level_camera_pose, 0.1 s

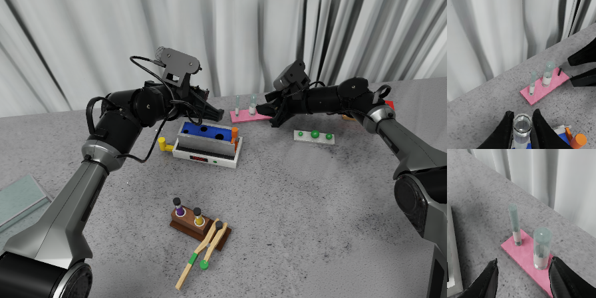R 105 569 575, -73 50 46, 54 3 84, 37. L -49 470 503, 41 50 76, 88 0 -48, 13. Camera 657, 0 80 60, 100 0 0
R526642394427550546554503584037 L488618376541550576588500452013

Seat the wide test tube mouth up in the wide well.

R529642396429550550558499582037 L488622376541550576588500452000
